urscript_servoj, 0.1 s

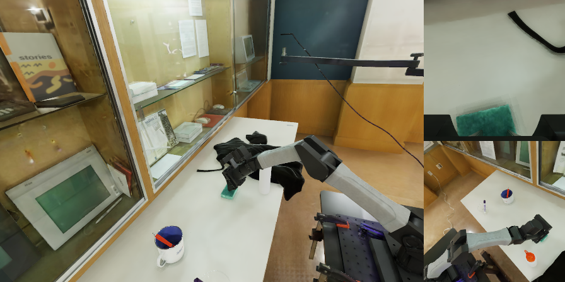R joints -26 157 123 -12 -6 -6, 579 -262 31, 67 -20 -72, -29 -96 0, 32. Camera 344 500 707, 35 -82 -46, -93 -36 -7
servoj([-0.4474, 2.7432, 2.1391, -0.2020, -0.1131, -0.1096])
rq_move(143)

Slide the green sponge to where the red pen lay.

servoj([-0.4413, 2.7537, 2.1383, -0.1826, -0.1164, -0.1052])
rq_move(145)
